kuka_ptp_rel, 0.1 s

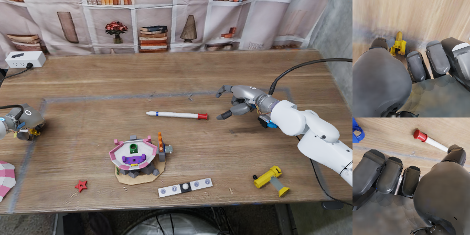R joints -44 -67 -28 -109 -1 -9 14, 573 -207 134, 8 49 -87, -99 16 0, 80, tips -58 -119 234, -59 -215 234, -14 -138 140, 5 -143 133, 21 -150 124. L joints 25 61 37 -63 73 -32 1, 596 489 15, 13 45 -88, 96 -26 0, 16, tips -62 155 218, -62 181 219, -32 150 130, -10 154 129, 2 168 110. Camera 34 -9 875, 57 -4 -82, -7 -100 0

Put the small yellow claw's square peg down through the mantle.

R: GRIP(81.9)
L: PTP_REL {A1 0.00, A2 0.24, A3 0.03, A4 -0.37, A5 -0.29, A6 -0.01, A7 -0.17}
L: GRIP(7.6)
